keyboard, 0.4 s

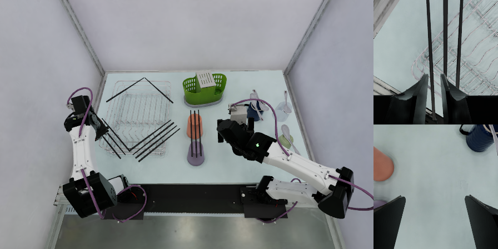R 179 769 416, 5 54 84, 99 -10 1, 86. L -394 793 419, -29 87 40, 75 -6 66, 17. Camera 960, -2 86 50, 100 2 0

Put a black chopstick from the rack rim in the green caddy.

L> a1 f4 s1 k1 x1
